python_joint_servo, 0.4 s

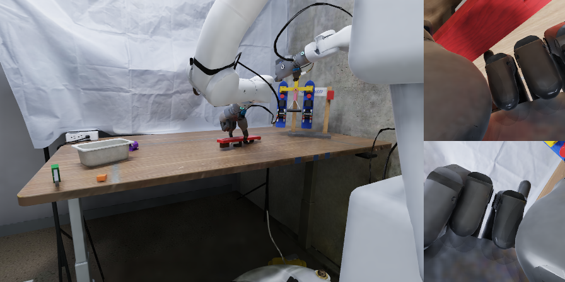R joints -49 -50 -8 -140 -110 48 46, 569 -273 309, 65 -76 -3, -76 -65 -4, 50, tips -75 -135 221, -74 -197 222, -31 -144 124, -10 -148 122, 4 -150 111. L joints 25 24 68 -103 54 62 -33, 544 15 38, 6 -14 -99, 93 37 0, 65, tips -60 125 229, -59 202 230, -23 143 133, -3 147 129, 11 154 117. Camera -321 512 228, 90 -39 -20, -40 -92 0
right.servo_j([-0.848, -0.872, -0.138, -2.436, -1.922, 0.836, 0.798])
right.gripper.move(0.050)
right.move_thumb(-0.075, -0.135, 0.221)
right.move_index(-0.074, -0.197, 0.222)
right.move_middle(-0.031, -0.144, 0.124)
right.move_ring(-0.010, -0.148, 0.122)
right.move_little(0.004, -0.150, 0.111)
left.servo_j([0.440, 0.424, 1.194, -1.804, 0.945, 1.079, -0.580])
left.gripper.move(0.065)
left.move_thumb(-0.060, 0.125, 0.229)
left.move_index(-0.059, 0.202, 0.230)
left.move_middle(-0.023, 0.143, 0.133)
left.move_ring(-0.003, 0.147, 0.129)
left.move_little(0.011, 0.154, 0.117)

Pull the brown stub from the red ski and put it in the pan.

right.servo_j([-0.717, -0.669, -0.194, -2.424, -1.685, 0.932, 1.069])
right.gripper.move(0.058)
right.move_thumb(-0.076, -0.134, 0.221)
right.move_index(-0.075, -0.199, 0.222)
left.servo_j([0.462, 0.419, 1.165, -1.804, 0.979, 1.052, -0.597])
left.gripper.move(0.070)
left.move_thumb(-0.061, 0.124, 0.229)
left.move_index(-0.060, 0.204, 0.230)
